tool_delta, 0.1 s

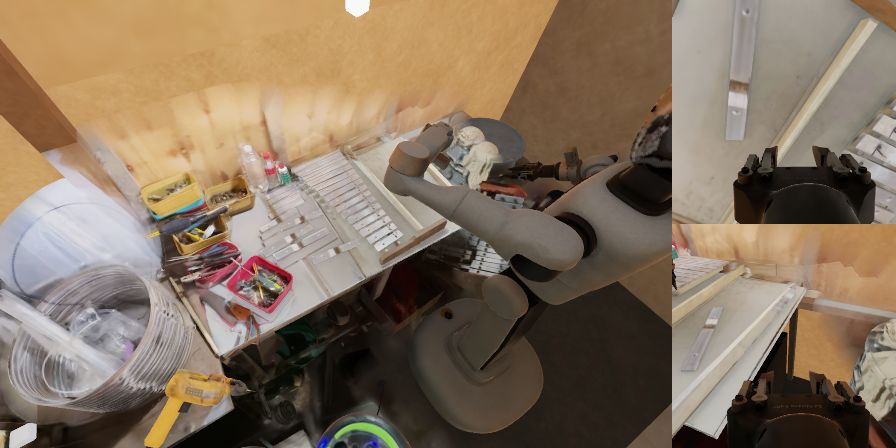R 714 929 924, -62 57 54, 65 -1 76, 45. L 266 966 877, -24 96 13, -47 0 -88, 45. Camera 1079, -1 81 58, 100 1 0

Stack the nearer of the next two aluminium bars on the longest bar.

R500500500500500500501 L482528504497500491501
